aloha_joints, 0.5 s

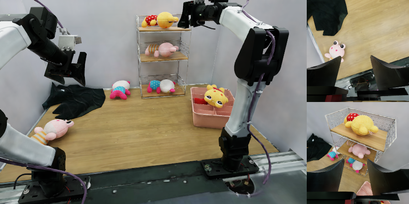R joints 1 91 107 -20 -24 -9, 473 -238 465, 91 41 -6, 42 -90 12, 62. L joints -9 62 80 -64 7 8, 251 252 289, 66 -23 -72, -32 -95 0, 82. Camera -367 36 533, 86 -13 -50, -15 -99 0
[-0.162, 1.083, 1.398, -1.115, 0.119, 0.136, 1.00, 0.013, 1.581, 1.862, -0.343, -0.421, -0.149, 0.76]

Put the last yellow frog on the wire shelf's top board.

done
